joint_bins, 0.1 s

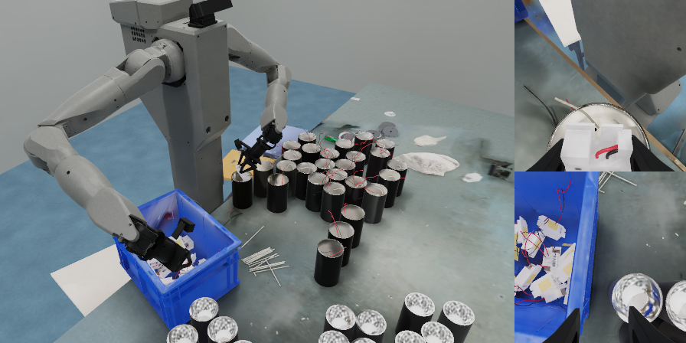R joints 13 -77 -2 83 -22 7 80, 454 -561 330, 6 57 -82, 99 -12 -1, 35. L joints 16 56 -62 -122 -8 4 72, 190 75 200, -49 -45 -75, -69 72 2, 45. Camera 1096 -1131 1212, -46 68 -56, 83 56 0

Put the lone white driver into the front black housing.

128 128 128 128 128 128 128 101 128 127 127 130 127 127 128 0
